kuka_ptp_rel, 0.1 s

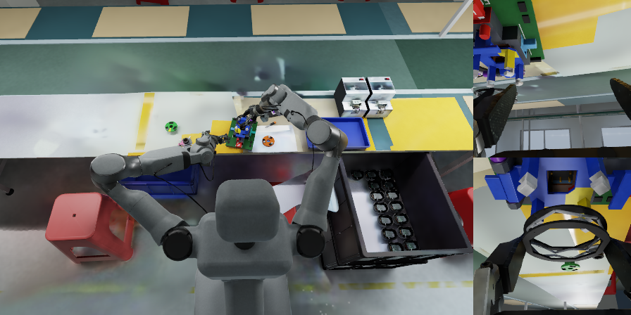R joints -128 -73 67 57 -87 13 51, 670 -20 133, 14 59 -79, -97 23 0, 69. L joints 131 43 -90 -118 54 -6 50, 583 108 152, 77 -18 -61, 22 97 -1, 83. Camera -160 26 1257, 47 -1 -88, -2 -100 0

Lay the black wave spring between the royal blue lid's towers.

R: PTP_REL {A1 -0.19, A2 -0.02, A3 -0.03, A4 -0.06, A5 -0.05, A6 -0.17, A7 -0.09}
R: GRIP(57.0)
L: GRIP(83.1)
